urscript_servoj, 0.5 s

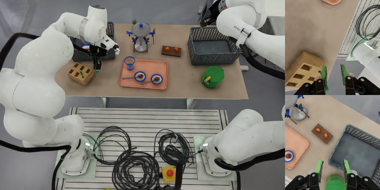R joints 51 -25 -36 -124 -9 128 -11, 545 -298 325, 38 22 -90, 50 -87 0, 40. L joints 22 -8 -39 -125 -1 96 55, 381 286 143, -35 18 -92, -89 -36 27, 30. Camera -226 25 1047, 45 0 -89, 1 -100 1
servoj([0.8875, -0.4306, -0.6347, -2.1558, -0.1504, 2.2375, -0.1851]) # right
rq_move(129) # right
servoj([0.3762, -0.1426, -0.6884, -2.1774, -0.0141, 1.6715, 0.9610]) # left
rq_move(161) # left

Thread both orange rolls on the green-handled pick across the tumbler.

servoj([0.7988, -0.5676, -0.6407, -2.1816, -0.2014, 2.1342, -0.2614]) # right
servoj([0.3302, -0.1234, -0.8249, -2.2223, 0.4775, 1.5404, 0.6551]) # left
rq_move(162) # left
